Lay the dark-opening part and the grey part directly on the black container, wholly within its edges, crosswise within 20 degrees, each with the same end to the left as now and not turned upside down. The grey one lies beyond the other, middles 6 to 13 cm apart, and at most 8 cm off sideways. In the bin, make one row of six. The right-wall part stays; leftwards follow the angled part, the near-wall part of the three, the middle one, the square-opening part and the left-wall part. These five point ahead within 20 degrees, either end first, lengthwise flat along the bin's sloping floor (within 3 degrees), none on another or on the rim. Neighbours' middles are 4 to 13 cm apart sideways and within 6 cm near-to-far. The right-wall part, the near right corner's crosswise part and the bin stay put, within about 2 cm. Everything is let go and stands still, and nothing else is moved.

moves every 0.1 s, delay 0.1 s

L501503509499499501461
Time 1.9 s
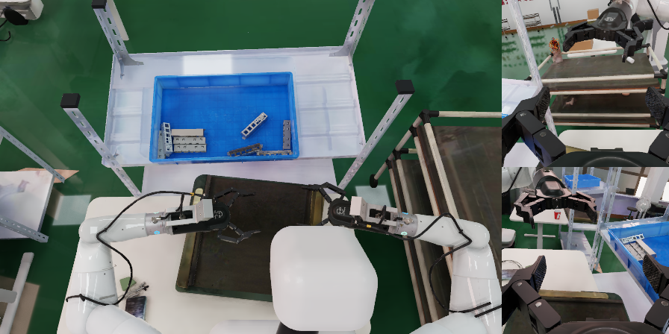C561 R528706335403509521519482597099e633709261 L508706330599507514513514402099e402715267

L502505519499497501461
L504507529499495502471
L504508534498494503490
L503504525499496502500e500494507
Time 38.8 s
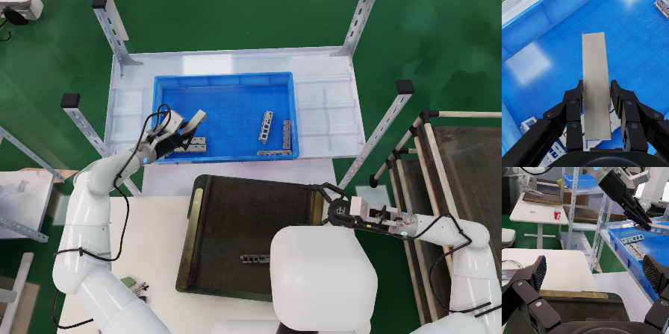C561 R528706335403509521519482597099e633709261 L449727414540554574578523441030e404685285

L511505479498505500490
L512503479499505500490
L516505474498507500490
L519507470497508500490
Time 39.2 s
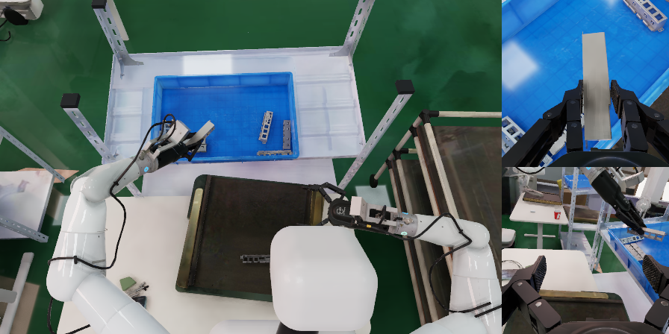C561 R528706335403509521519482597099e633709261 L456729404547557568572521433030e401686282

L512505479498505500490
L513505479499506500490
L516506474498508500490
L519508470497508500490
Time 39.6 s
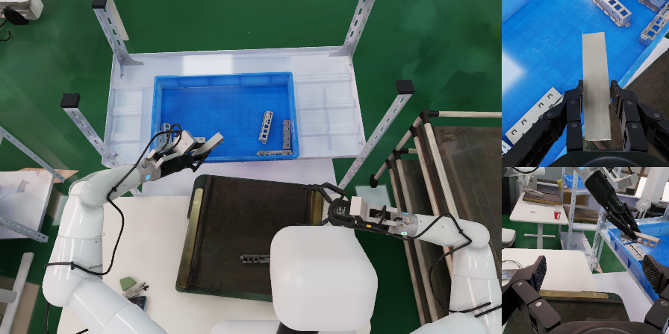C561 R528706335403509521519482597099e633709261 L463732394553558561564519426030e400687279

L513505480499505500490
L513507480499505500490
L516511476498507500490
L520513471498508500490
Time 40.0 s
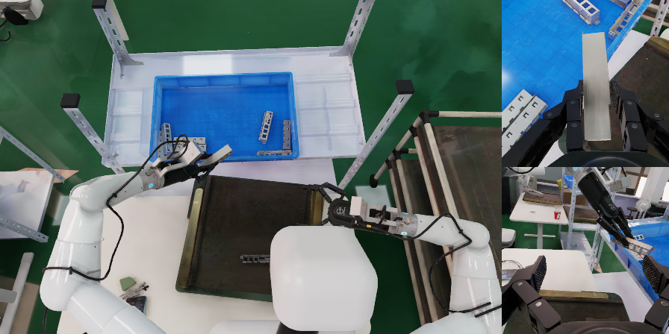C561 R528706335403509521519482597099e633709261 L470735384559560554557517420030e398688278

L511508482498505500490
L510514485499505500490
L514520484499506500490
L518528479498507500490
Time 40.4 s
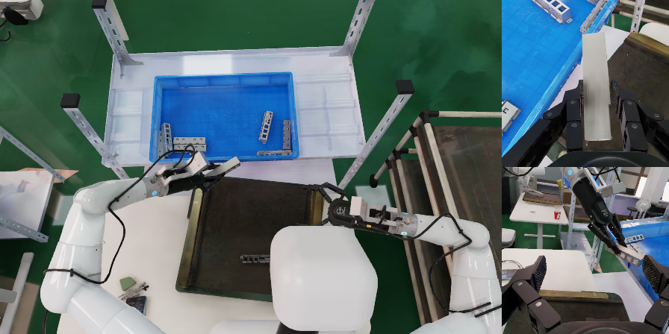C561 R528706335403509521519482597099e633709261 L476740377563561548550515415030e398690277

L512520485498505500490
L512522488499504500490
L514527488500505500490
L516533484499506500490
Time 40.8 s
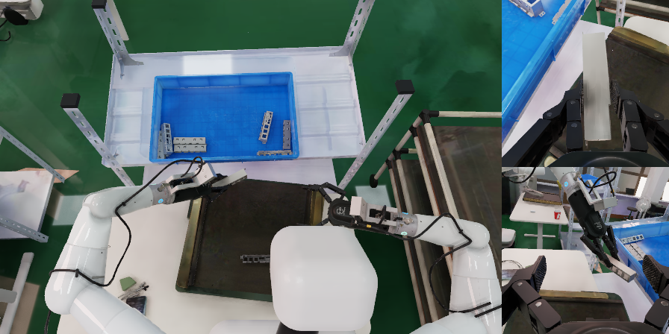C561 R528706335403509521519482597099e633709261 L481750371566561543543515411030e399694276

L511523489498504500490
L510523491499503500490
L513528490500504500490
L515534485499504500490
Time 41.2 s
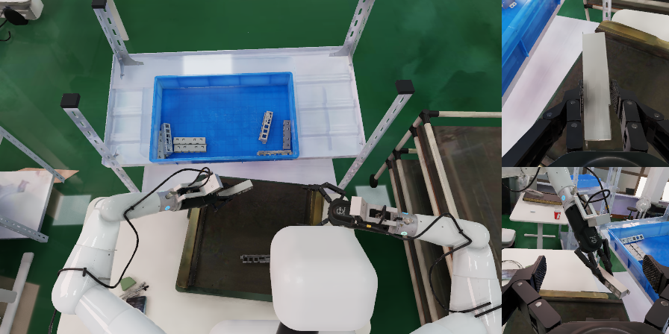C561 R528706335403509521519482597099e633709261 L486760367569562538537515408030e400699276

L511524490499503500490
L511524490500503501490
L513528489500504501490
L515534484500505501490
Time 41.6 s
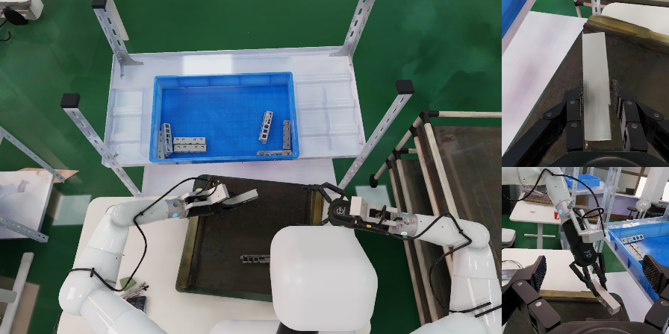C561 R528706335403509521519482597099e633709261 L491771363570562535532516407030e401704275

L511525489
L511525490499502501490
L513529489500504502490
L516534485500504501490e509520498
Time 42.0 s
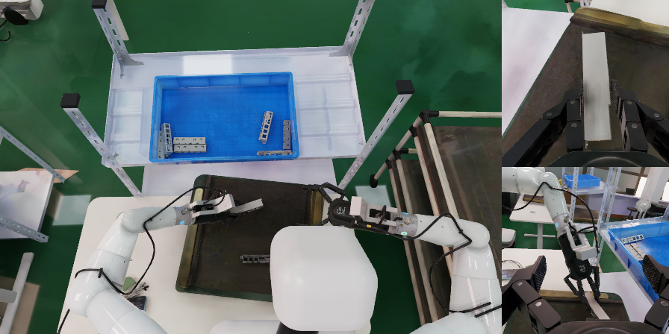C561 R528706335403509521519482597099e633709261 L495781359571563532527517405030e404710275

L511525489500502501490e507517497
L510525489500503500490
L513527489500505500490
L514534487498504500490
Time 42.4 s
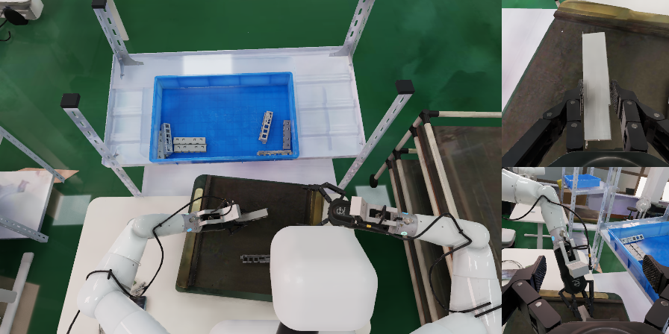C561 R528706335403509521519482597099e633709261 L499792355571564529522518404030e407716275

L511524490499503500490
L509525489499503500490
L508530490499504501490
L509535488498504501490
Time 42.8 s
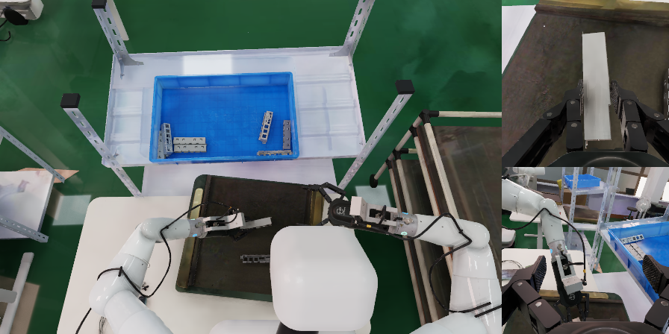C561 R528706335403509521519482597099e633709261 L503803351572565524517518403030e412721276

L508523491
L506520492499502499490
L503521494500503500490
L503523493
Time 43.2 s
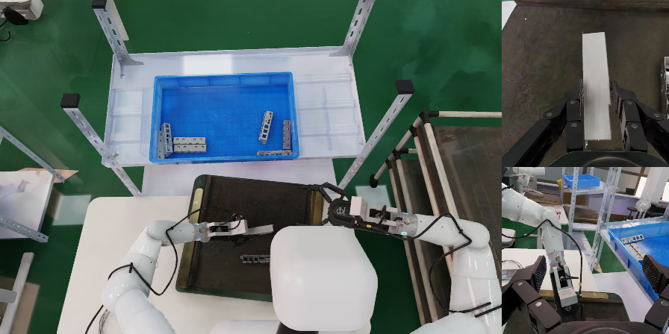C561 R528706335403509521519482597099e633709261 L504813348573565521512517402030e417725278

L505517495499501499490
L503513496499501499490
L502510497
L503507498499501500490
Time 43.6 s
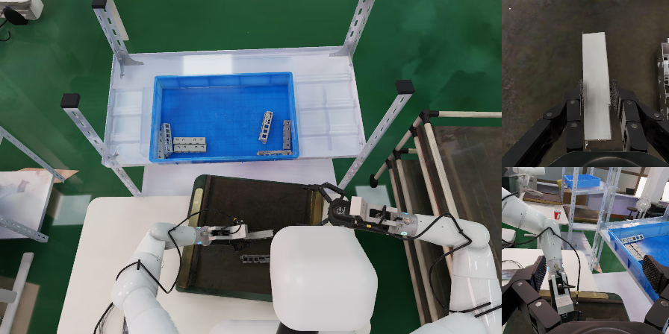C561 R528706335403509521519482597099e633709261 L505819346573565519511516402030e421728279

L502507498
L502507499
L501507498500501500490
L501506498
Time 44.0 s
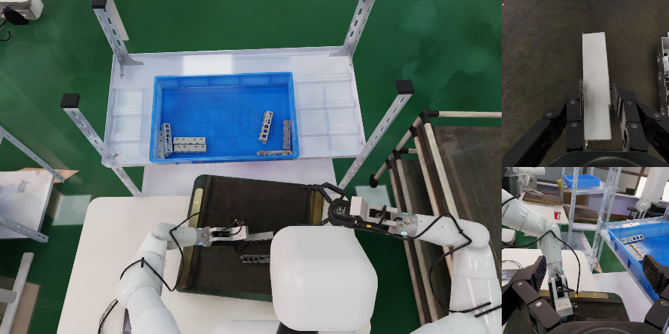C561 R528706335403509521519482597099e633709261 L505823345573566518510516402030e424729280

L501504500
L502500501
hold
hold
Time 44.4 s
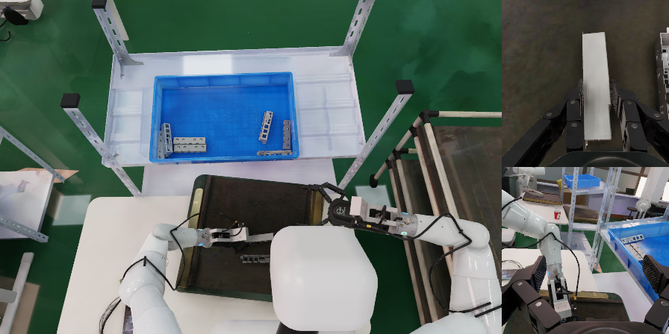C561 R528706335403509521519482597099e633709261 L506823345574565517509516402030e425729281

hold
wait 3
L499500500500501500522
L499501500500501500522
L501500501500500500519
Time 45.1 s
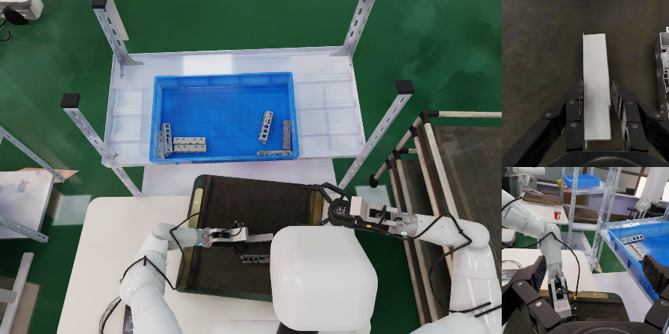C561 R528706335403509521519482597099e633709261 L505824345573566517509516402046e425729281

L502499500500500500506
hold
L499501499
L499502499
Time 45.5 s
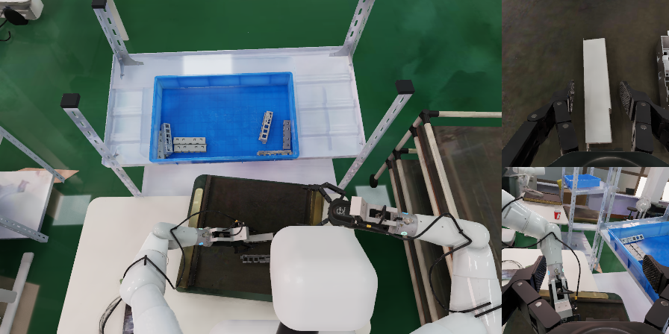C561 R528706335403509521519482597099e633709261 L506823345574565517509516402051e425729281

L499502499
L498493499499499500500
L498484500499498500500
L494476503499496501500
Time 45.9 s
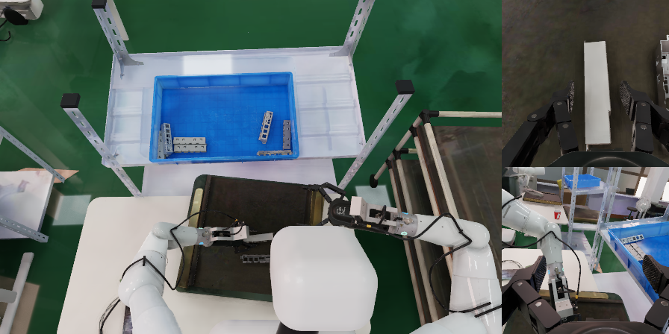C561 R528706335403509521519482597099e633709261 L507819346574565518511515402051e422727280

L491473503499494502500
L485465508498492502500
L480461511497490502500
L475458518496489502500
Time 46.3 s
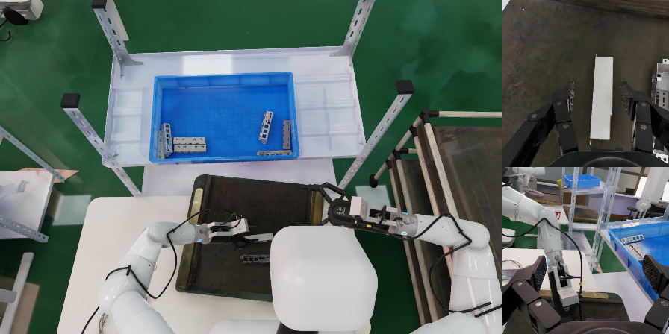C561 R528706335403509521519482597099e633709261 L503806348570567523524508403051e412721276

L474457519495488501500
L473459520494489501500
L475461519493491501500
L475460521492489502500
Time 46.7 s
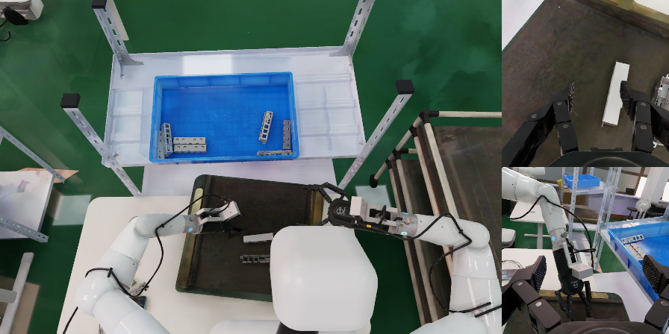C561 R528706335403509521519482597099e633709261 L493790355566570527540498408051e405710277

L474457523492488503500
L474455522493488503500
L474454523494486504500
L473455523494485505500
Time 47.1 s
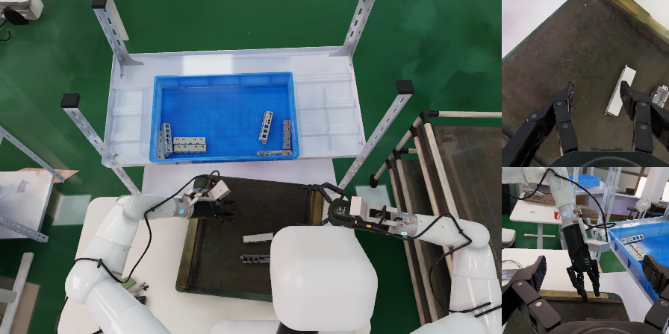C561 R528706335403509521519482597099e633709261 L483774363557576529559487420051e404697282

L475454523495485505500
L477455523497485505500
L479457521498486505500
L479459521498485505500
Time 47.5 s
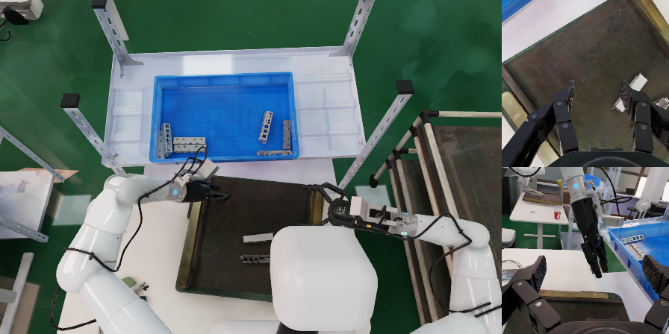C561 R528706335403509521519482597099e633709261 L472758370545582535576485437051e406684287

L477459523499483504500
L476464527501483504500
L474471529501483504500
L476480528500485504500
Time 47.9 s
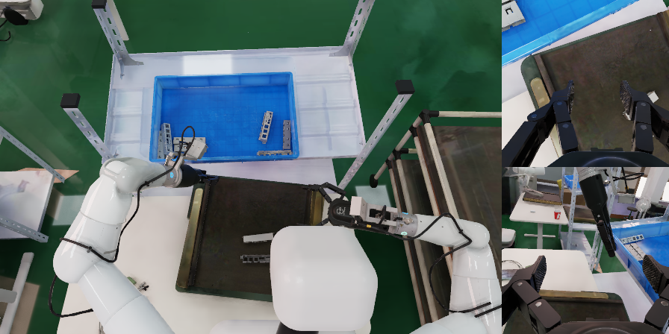C561 R528706335403509521519482597099e633709261 L462744380530585544591489460051e410674291

L478486527500486503500e514477509
L486492518500491502500e509482505
L485492521501492502500
L481494526500489501500
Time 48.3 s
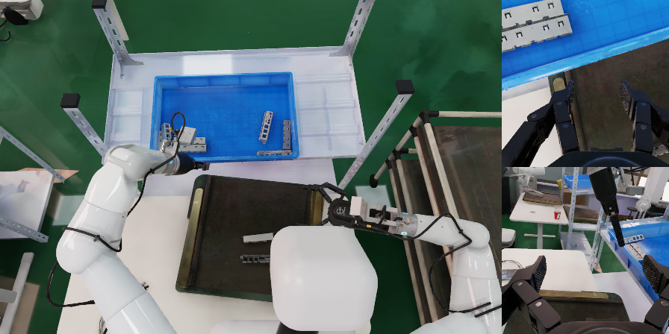C561 R528706335403509521519482597099e633709261 L454741389520585548596492475051e415667294

L483497523500490501500
L484502522499490502500
L483506523499490502500
L488506519499492501500
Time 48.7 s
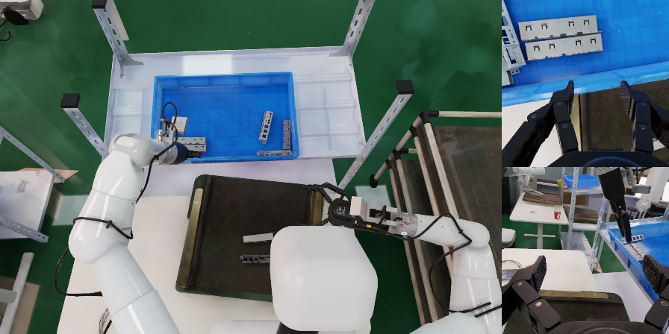C561 R528706335403509521519482597099e633709261 L445741399511586550599493490051e421665299

L492509514499495501500
L493512511499496501500
L494512509499496501500
L495510507499497501500
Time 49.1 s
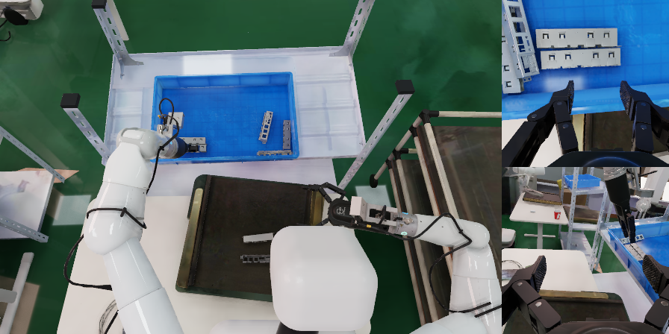C561 R528706335403509521519482597099e633709261 L442745404507587549600494497051e427665302

L497506504
L498506502
L497506503500499500500
L496508503
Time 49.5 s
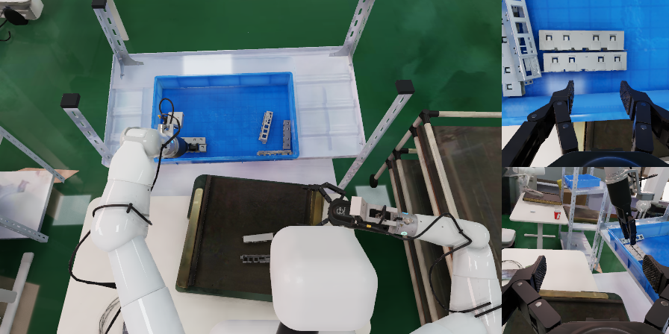C561 R528706335403509521519482597099e633709261 L442747405506587549600494499051e429666303

L496507503500498501500
L497507503
L499506503
L499504501e506497502
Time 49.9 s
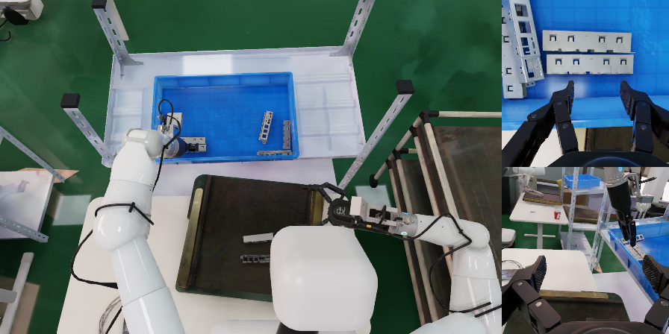C561 R528706335403509521519482597099e633709261 L440749407505587550600494501051e429667304

Le505496501
Le505497502
Le505498502
Le505498502
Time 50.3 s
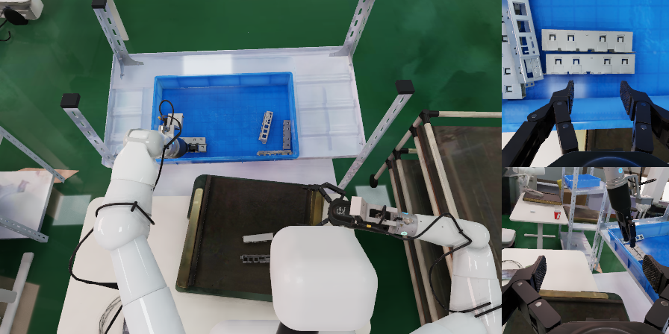C561 R528706335403509521519482597099e633709261 L440750406505587549600494500051e430667304

Le505498502
L499506502499499501500e508501504
L499512503e512504506
L500522503498499502500
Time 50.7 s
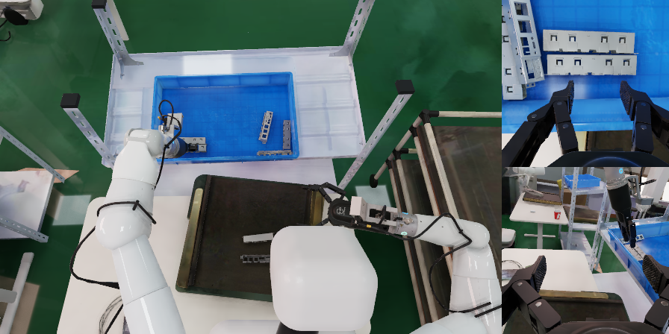C561 R528706335403509521519482597099e633709261 L440751407504587549600495501051e432668305

L500527503497499502500e522510510
L501525503497499502500
L503520503
L503510508500499501500
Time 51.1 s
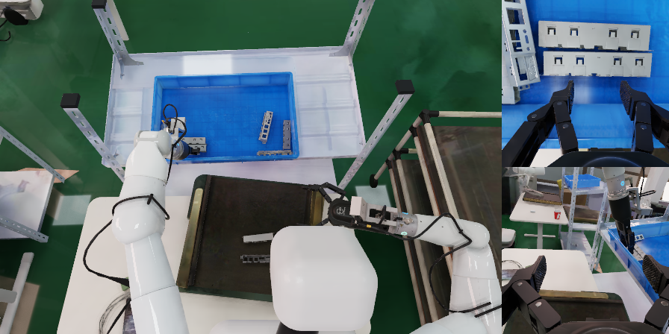C561 R528706335403509521519482597099e633709261 L440760409501589546600497503051e438671308

L500502512502499501500e511502504
L503497515504499500500e504502501
L501497515504499500500
L501494506505501506500
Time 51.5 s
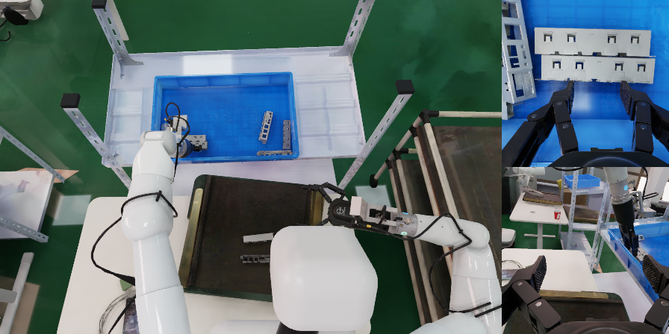C561 R528706335403509521519482597099e633709261 L440760414500586550600497504051e439672308

L504489498507502511500
L511488497507506514500e471499489
L510490499507506514500
L512492502506506511500
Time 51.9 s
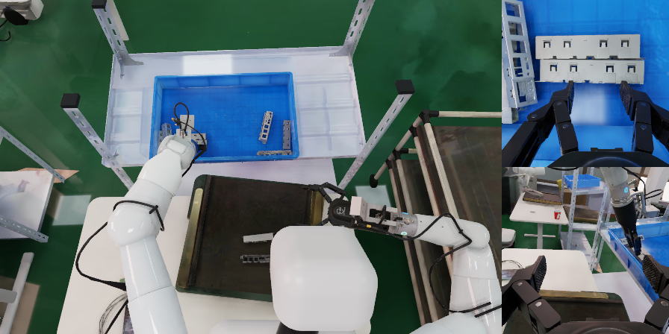C561 R528706335403509521519482597099e633709261 L444756415489580559599512502051e433672306

L507496501503504507500
L505497501502502505500
L505497502502501505500
L509497503502502505500
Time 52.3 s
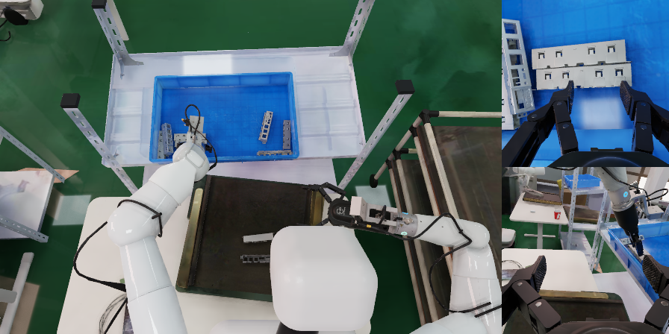C561 R528706335403509521519482597099e633709261 L446754416485577562598520500051e434672306

L507497502502502505500
L507498502502502505500
L507498502502502505500
L505499501501501503500
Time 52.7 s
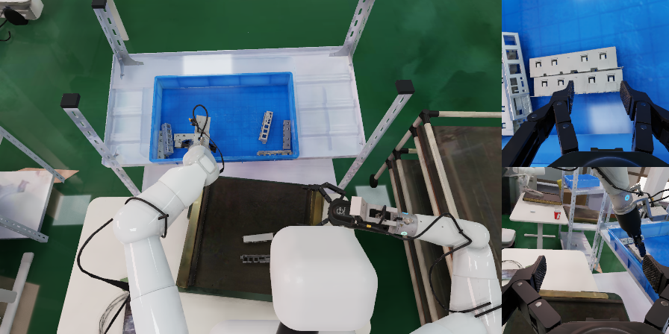C561 R528706335403509521519482597099e633709261 L449752417481573565597526499051e436672307

L503500500
hold
hold
L498501500
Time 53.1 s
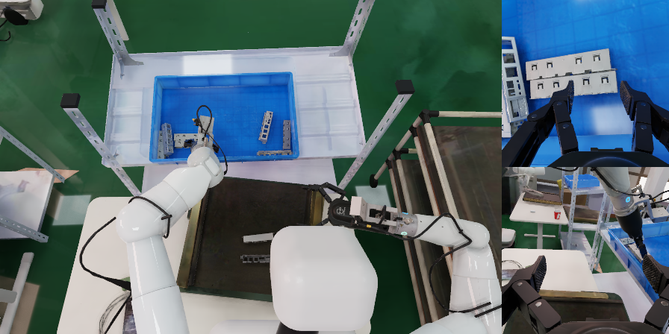C561 R528706335403509521519482597099e633709261 L450752417481573566596526498051e437672308

L498501500
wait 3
L499505500
L499510501
L501515501
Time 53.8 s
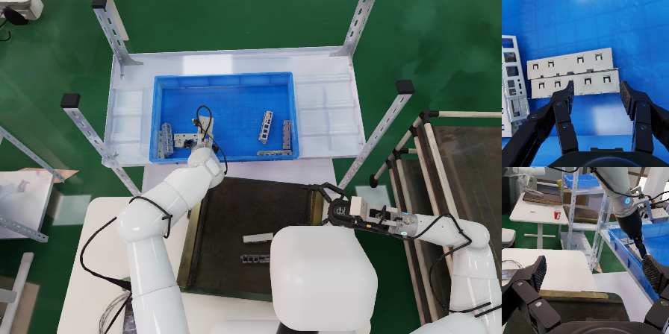C561 R528706335403509521519482597099e633709261 L449754417481573565596527498051e438673308

L501516502
L499510504
L495504504
L494498507
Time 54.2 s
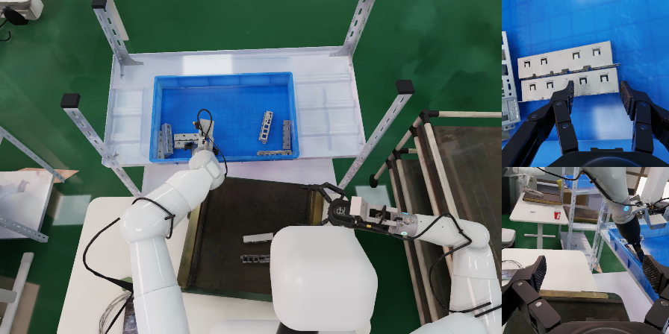C561 R528706335403509521519482597099e633709261 L449758418481573565596527498051e438675308

L494498508501500500500
L497497512503501500500
L499497515504503500500
L497497518504503500500
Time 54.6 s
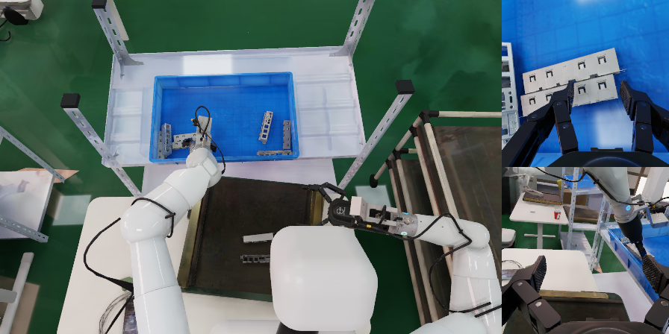C561 R528706335403509521519482597099e633709261 L448757423482571568596527497051e438676308

L494497520504503500500
L494496521505503499500
L493495522506503499500
L489495522505504499500
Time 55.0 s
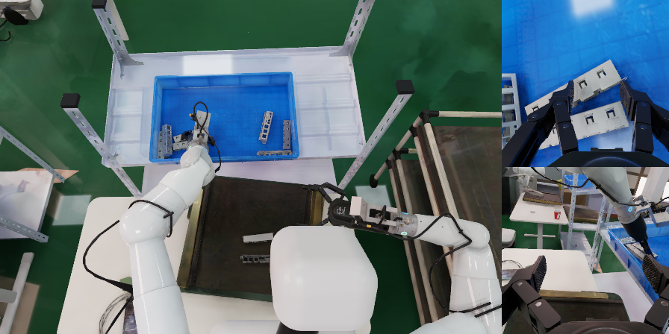C561 R528706335403509521519482597099e633709261 L446755432485566574596528494051e436679308

L488496521505504499500
L486496520505502499500
L487497518505503500500
L488497515505502499500e494512497
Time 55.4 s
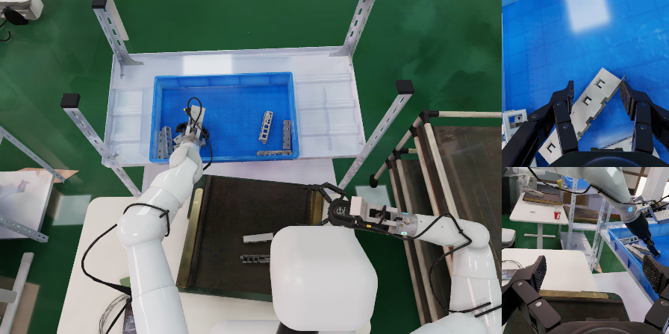C561 R528706335403509521519482597099e633709261 L442753440490560579595528490051e434682307

L488498513504502499500
L491500507
L494502499501503496500
L497503494500507493500
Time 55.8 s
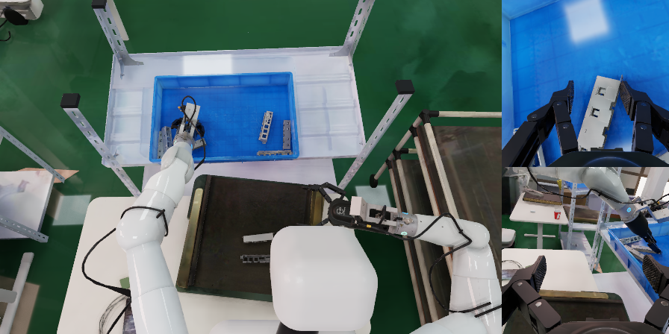C561 R528706335403509521519482597099e633709261 L440753443495558581595527487051e431686305

L491504492500508492500
L488502494500506492500
L488502494500504492500
L492501496500502494500
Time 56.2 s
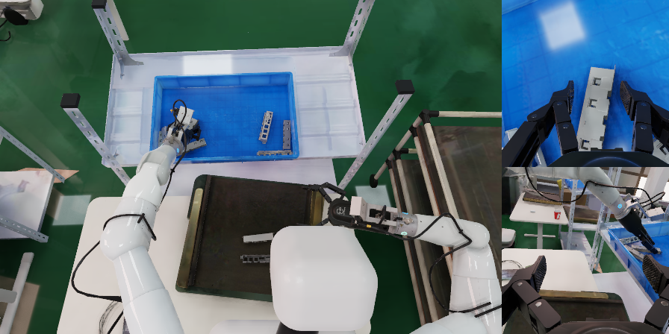C561 R528706335403509521519482597099e633709261 L439754440510558581595518475051e424688301

L493504495500503495500
L496504495500505495500
L492505494499503494500
L495503496499501495500
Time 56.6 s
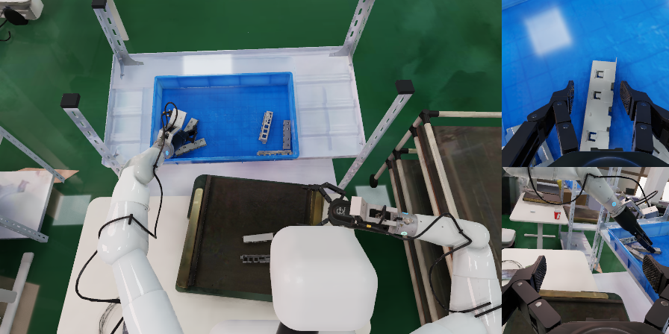C561 R528706335403509521519482597099e633709261 L436755438518557580594513469051e423691300

hold
L503499501
L502499501
hold
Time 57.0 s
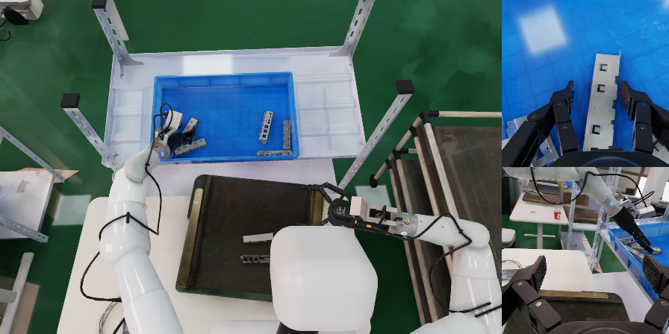C561 R528706335403509521519482597099e633709261 L437756438520557579594511469051e423691301

hold
hold
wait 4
L500500500500500500460
L500500500500500500460
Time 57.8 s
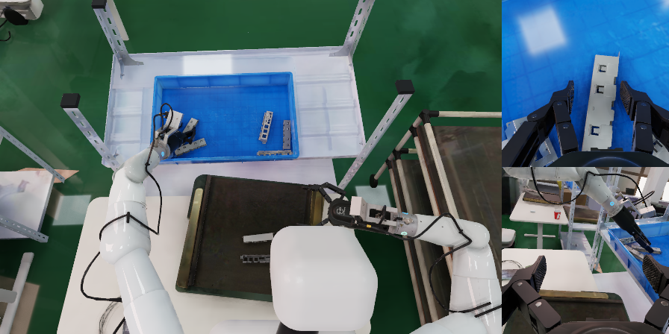C561 R528706335403509521519482597099e633709261 L437756438520557580594510469040e424691301

L500500500500500500460
L500500500500500500472
L500500500500500500472
L500500500500500500472
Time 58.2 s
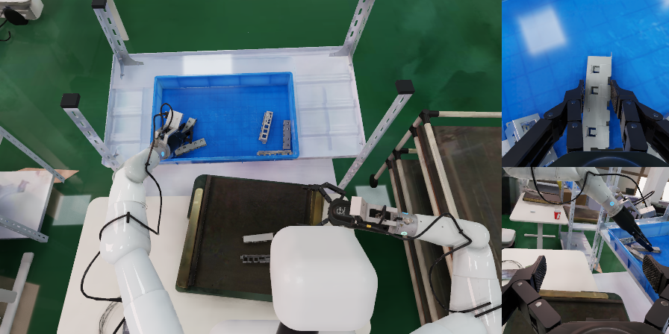C561 R528706335403509521519482597099e633709261 L437756438520557580594510469029e423691300

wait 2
L500491498
L501482496
L501470495
L501464493501499501490
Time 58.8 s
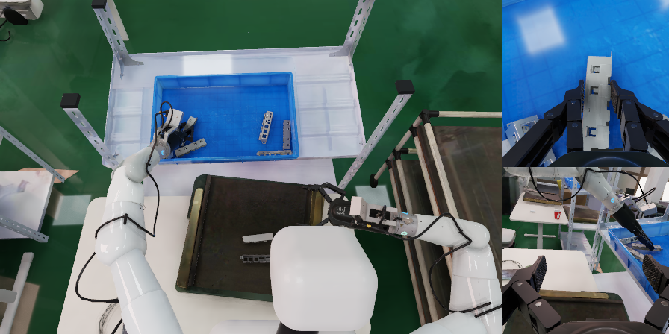C561 R528706335403509521519482597099e633709261 L438750437521558579595509469029e420688299

L507473495501495501490
L511485497501495501490
L520492496501495501490
L517492498501495500490
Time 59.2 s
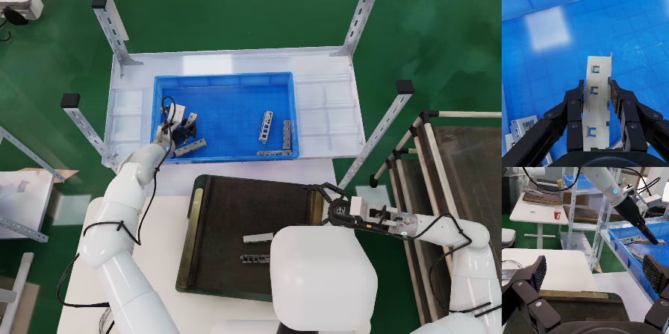C561 R528706335403509521519482597099e633709261 L442744435514558581597507479029e416683297

L513493499
L517497498501496500490
L514500498500494499490
L531500497501494500490
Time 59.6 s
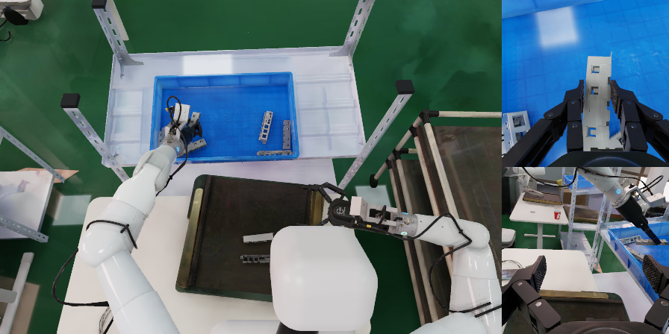C561 R528706335403509521519482597099e633709261 L447743434509557582599506485029e418681298

L530499497501492498490
L539505496500492499490
L537509497499490499490
L530508498499495500490
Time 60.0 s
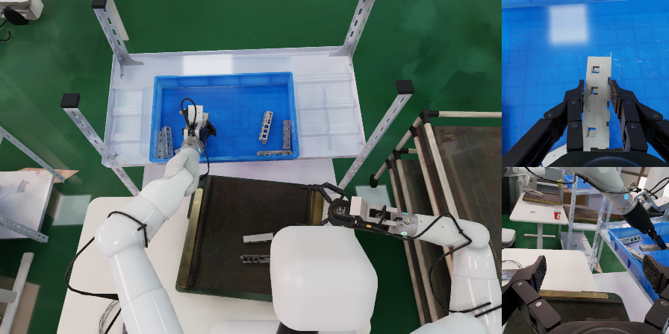C561 R528706335403509521519482597099e633709261 L456743433497556582600502503029e426682303

L520513500e515514506
L504518503e507518502
L500524501500499500490
L502519501
